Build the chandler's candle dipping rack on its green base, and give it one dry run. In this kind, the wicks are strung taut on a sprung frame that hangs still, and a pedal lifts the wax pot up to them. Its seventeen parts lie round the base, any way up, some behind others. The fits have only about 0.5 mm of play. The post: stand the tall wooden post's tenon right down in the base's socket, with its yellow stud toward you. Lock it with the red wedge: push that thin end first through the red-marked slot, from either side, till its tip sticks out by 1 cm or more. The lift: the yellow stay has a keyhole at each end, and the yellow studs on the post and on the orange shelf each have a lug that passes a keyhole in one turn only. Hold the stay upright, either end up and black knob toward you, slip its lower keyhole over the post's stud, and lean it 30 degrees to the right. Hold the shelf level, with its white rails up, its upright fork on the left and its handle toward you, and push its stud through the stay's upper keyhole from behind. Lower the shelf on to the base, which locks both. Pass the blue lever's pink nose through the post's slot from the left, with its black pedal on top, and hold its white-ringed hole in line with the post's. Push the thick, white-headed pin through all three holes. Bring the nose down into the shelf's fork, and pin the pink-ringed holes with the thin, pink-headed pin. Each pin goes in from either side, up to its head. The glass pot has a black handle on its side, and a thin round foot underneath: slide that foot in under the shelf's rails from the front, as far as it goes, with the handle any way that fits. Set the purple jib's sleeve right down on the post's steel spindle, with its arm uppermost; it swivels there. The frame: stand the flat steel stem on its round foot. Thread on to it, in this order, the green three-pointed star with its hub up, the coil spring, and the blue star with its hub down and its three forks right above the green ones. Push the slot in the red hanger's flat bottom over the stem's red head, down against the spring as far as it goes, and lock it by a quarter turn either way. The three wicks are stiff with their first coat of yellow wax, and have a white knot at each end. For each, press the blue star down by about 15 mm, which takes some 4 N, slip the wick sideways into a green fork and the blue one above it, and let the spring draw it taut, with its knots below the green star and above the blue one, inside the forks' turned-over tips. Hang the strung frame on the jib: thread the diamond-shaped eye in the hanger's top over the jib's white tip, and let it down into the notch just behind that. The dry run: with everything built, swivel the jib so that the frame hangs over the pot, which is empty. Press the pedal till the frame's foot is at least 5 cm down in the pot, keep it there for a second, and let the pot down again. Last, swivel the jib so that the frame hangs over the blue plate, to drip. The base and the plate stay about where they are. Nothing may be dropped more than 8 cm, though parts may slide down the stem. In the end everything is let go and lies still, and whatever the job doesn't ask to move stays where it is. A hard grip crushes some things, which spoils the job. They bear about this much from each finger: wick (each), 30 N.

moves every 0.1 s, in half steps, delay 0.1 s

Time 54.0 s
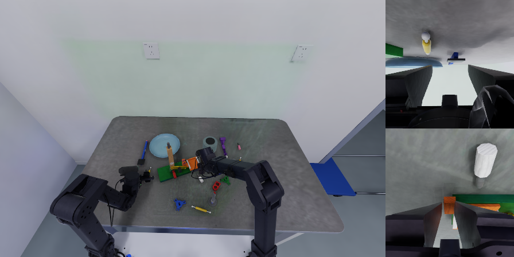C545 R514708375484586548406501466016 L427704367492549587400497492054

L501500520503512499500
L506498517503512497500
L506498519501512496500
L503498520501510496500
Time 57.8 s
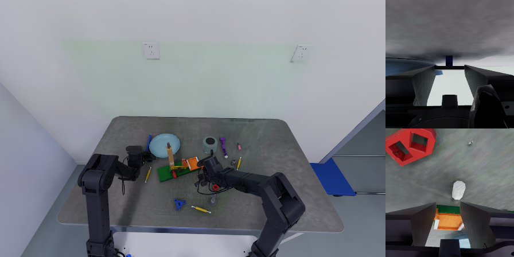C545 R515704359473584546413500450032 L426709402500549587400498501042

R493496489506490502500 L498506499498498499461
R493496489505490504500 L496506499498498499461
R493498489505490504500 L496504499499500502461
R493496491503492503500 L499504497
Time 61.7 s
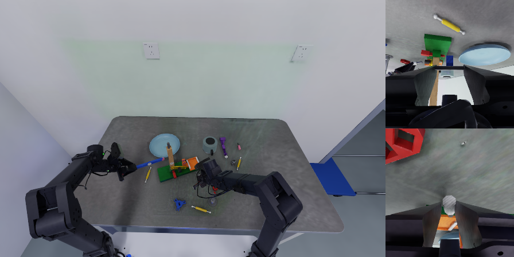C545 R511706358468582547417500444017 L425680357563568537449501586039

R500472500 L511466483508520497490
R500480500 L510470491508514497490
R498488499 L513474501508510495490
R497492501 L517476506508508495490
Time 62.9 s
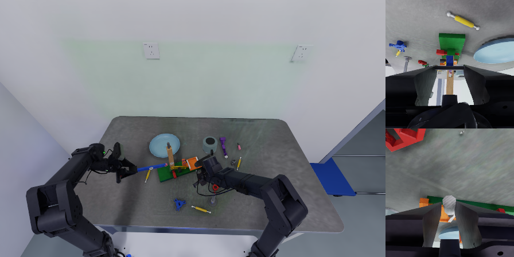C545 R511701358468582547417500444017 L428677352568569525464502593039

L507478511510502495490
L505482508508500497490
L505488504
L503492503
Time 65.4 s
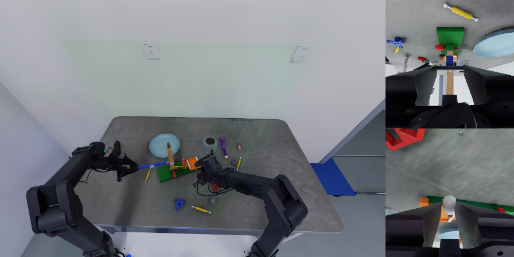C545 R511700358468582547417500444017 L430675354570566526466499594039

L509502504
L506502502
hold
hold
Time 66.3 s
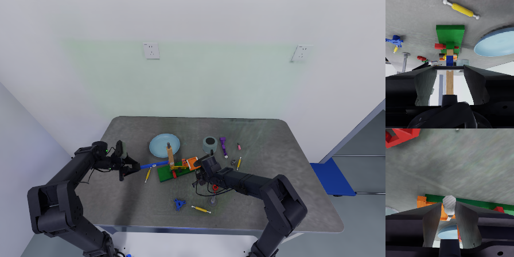C545 R508699358468582548417500444017 L432675355571566526466499594039

R439476492506518502490 L520506510
R443476493506520502490 L525508512
R443476493506520502490 L533510515
R443476493506520502490 L539510517
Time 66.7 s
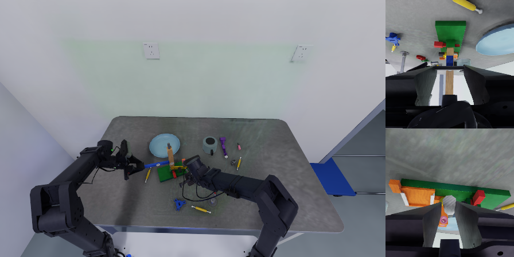C545 R496694356469579553414501449017 L436676356571566526466499594039

R443478493506520502490 L540510517
R468488499502516501490 L525508512
R475490499502514501490 L522510510
R477488500503514499490 L522510510
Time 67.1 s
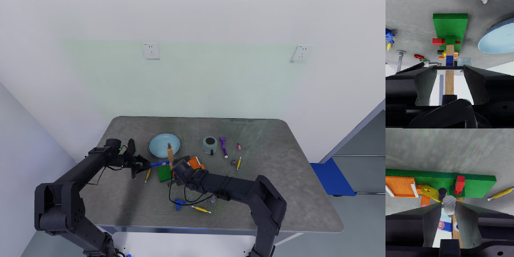C545 R484690354473577558410500457017 L443677359570566526466499594039

R467486496504512500490 L523510513
R481492499503508499490 L514508509
R490498509503508499490 L514508508
R494500517503508499490 L516508508
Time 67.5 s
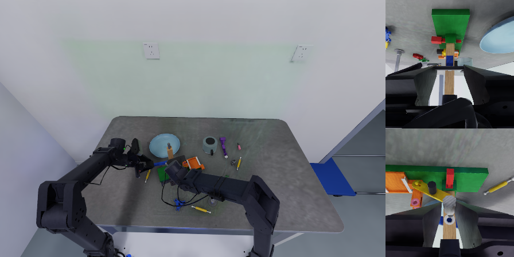C545 R478687354474576560408500461017 L447678360570566526466499594039

R492498516503506499490 L515508510
R492498514501506498490 L514508509
R492498514501506498490 L512508507
R498502510501504496490 L509506505
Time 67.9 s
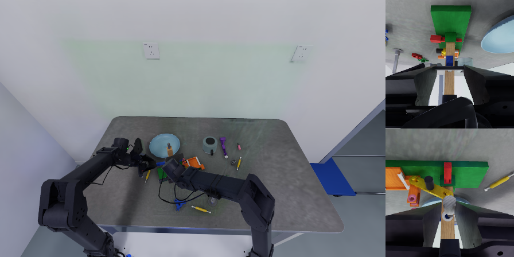C545 R476686356475575561407499463017 L450679361570566526466499594039

R504504506 L508506507
R505504504 L510506508
R505502504 L510506508
R505502504 L507504505
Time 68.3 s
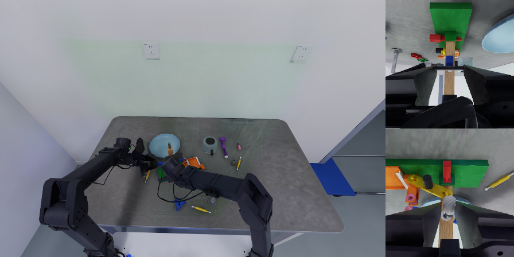C545 R475686357476576561407500464017 L452680362570566526466499594039

R504502501 L503504503
L501504503
L500502504
L500502504
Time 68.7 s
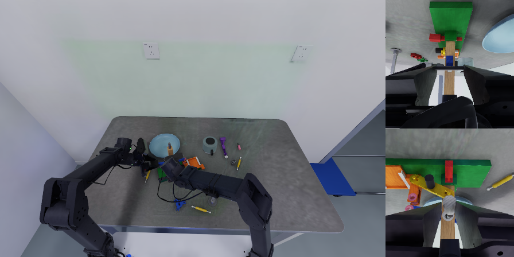C545 R476687357477575562406501465017 L452680362570566526466499594039

L500502504
L499502502
hold
hold
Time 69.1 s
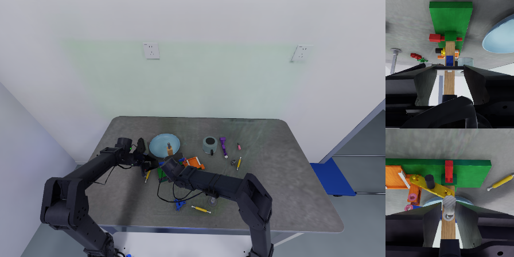C545 R476687357477575562406501465017 L453680362570566526466499594039

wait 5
R502500501499502502490
R501502503497504501490
hold
hold
hold
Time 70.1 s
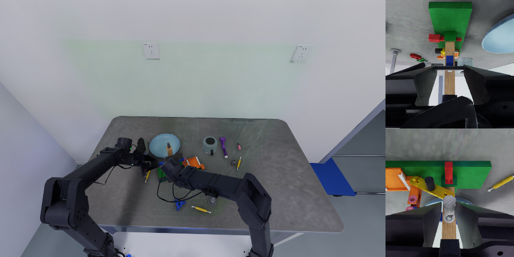C545 R476687357478576561406500466017 L453680362570567526466499594039

R499496502
hold
hold
R499498502
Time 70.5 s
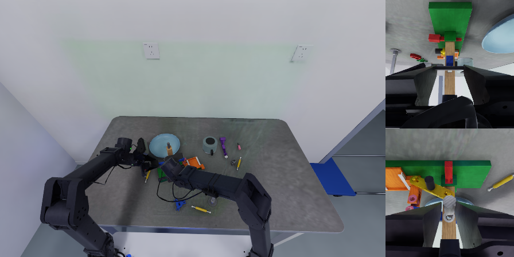C545 R476687357478576561406500466017 L452680362570567526466499594039

R499498504
R498500506
R499502508
R498502510
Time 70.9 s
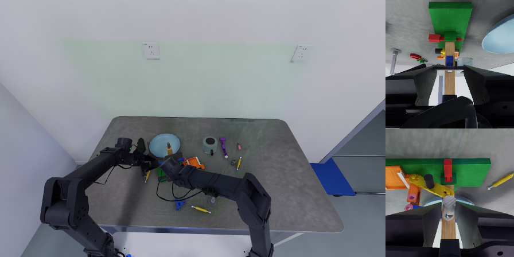C545 R475686358478576561406500466017 L452680362570567526466499594039

R496502509
R498500506
hold
hold
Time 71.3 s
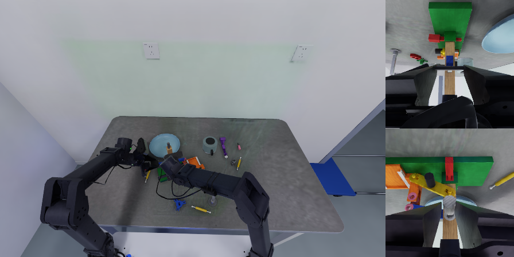C545 R475687359479576561406500467017 L452680362570567526466499594039

hold
R496500505
R494500511
R492500516
R492500514
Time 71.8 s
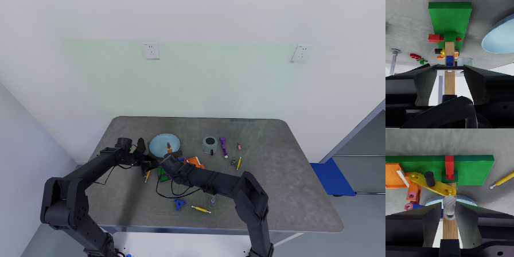C545 R475687360479576561406500467017 L452680363570567527465499594039

R494500517
R494500517
R494498517
R494500515
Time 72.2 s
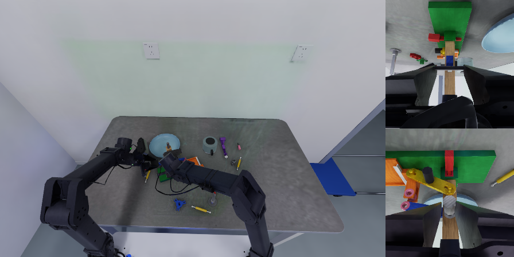C545 R473687363478576561406500467017 L453680363570566527466499594039

R494500517
R495498518
R495500518
R495500518
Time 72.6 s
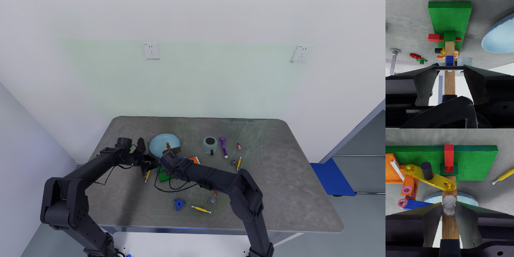C545 R473687365478577561406500466017 L452680363570566527465499594039

R496500516
R500500500500500500490
hold
hold
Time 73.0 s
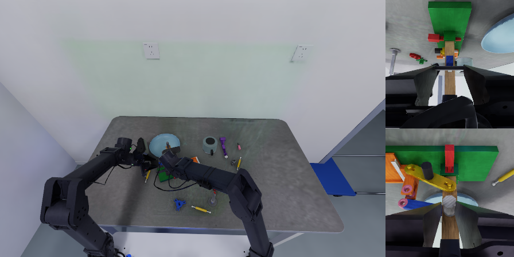C545 R473687365479577560406501466017 L452680363570566527465499594039

hold
R500500500500500500514
R500498500500500500512
R500500500500500500510
hold
R501496496
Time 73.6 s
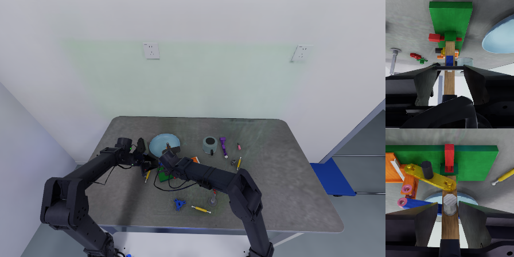C545 R472686365479577560406501466027 L453680362570566526465500594039

R503494493
R517472479
R531452465
R552462481500504500500
R566486506
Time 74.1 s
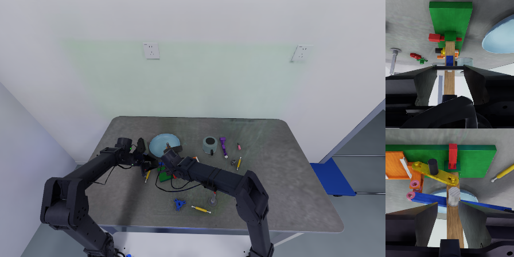C545 R476680362478577560406500466027 L453680362570566526465500594039

R576508525497506497531
R572506530498506499531
R564502529499504502520
R561502530501502503500
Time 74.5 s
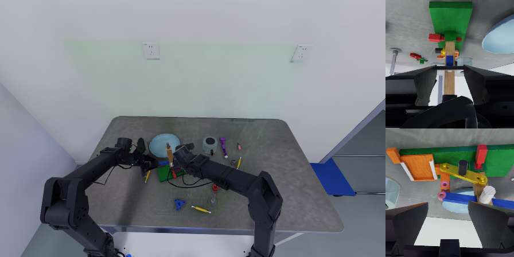C545 R488680366482577561404500471054 L453680362570566526465500594039

R563504532501502503500
R563504532502502501500
R563506532500504500500
R563508532500504500500
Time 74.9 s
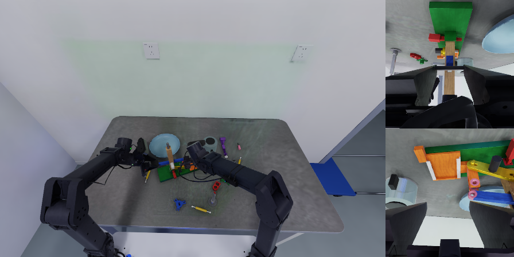C545 R503682373484577562403499475058 L453680362570566526465500594039

R561508532501504503500
R563508532
R560506533501502503500
R562508534502504501500
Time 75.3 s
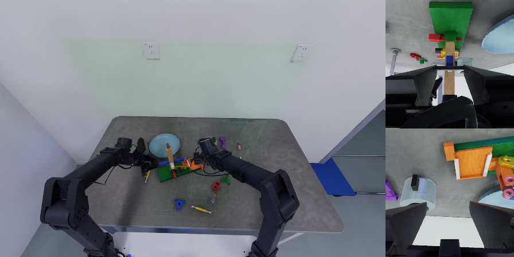C545 R514683379485577562402498479058 L453680362570566526465500594039

R560510533502504501500
R561512532502504501500
R561514532502504501500
R561518532
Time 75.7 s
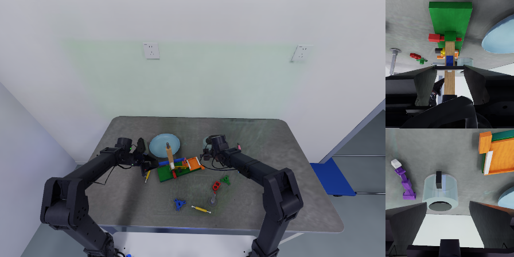C545 R529685387489576564401498485058 L452680362570566526465499594039

R561518532502502501500
R561518532502504501500
R558518533502504501500
R558520533502504501500
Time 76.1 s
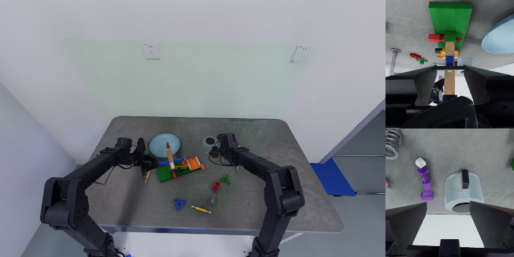C545 R541689393492575565401498489058 L452680362570566526465499594039

R560516533504504501500
R559514535506504502500
R557516535506504502500
R557520535506506500500
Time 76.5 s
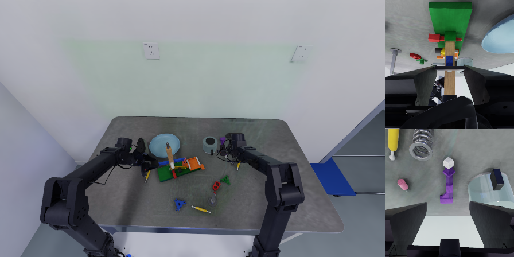C545 R554693399495574567400498494058 L452680362570566526465499594039

R556522532504506500500
R558524533504506500500
R533512521
R527514519504502500500
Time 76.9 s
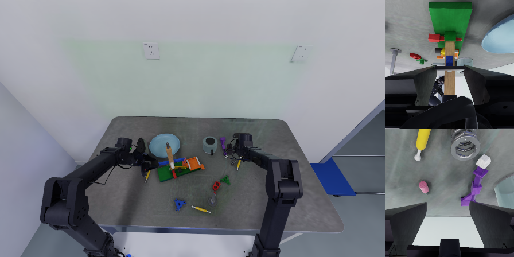C545 R566698404499573568400499501058 L452680362570566526465499594040

R525514520506502500500
R532520518504504500500
R523512513
R512510513504500500500
